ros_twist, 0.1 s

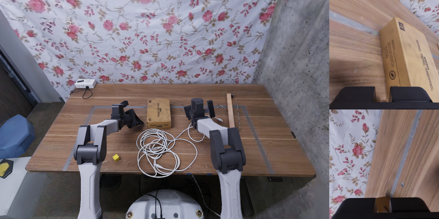R 627 -114 106, 90 4 -43, -41 -26 -87, 0. L 572 143 25, 67 -53 -52, -9 -76 65, 0. Camera -100 -29 837, 70 3 -71, 3 -100 -2

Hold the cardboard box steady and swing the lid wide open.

right_twist: {linear: {x: 0.006, y: 0.121, z: -0.059}, angular: {x: 0.07, y: -0.03, z: 0.00}}
right_gripper: {position: 0.001}
left_twist: {linear: {x: -0.001, y: -0.017, z: 0.001}, angular: {x: 0.00, y: 0.00, z: 0.00}}
left_gripper: {position: 0.000}
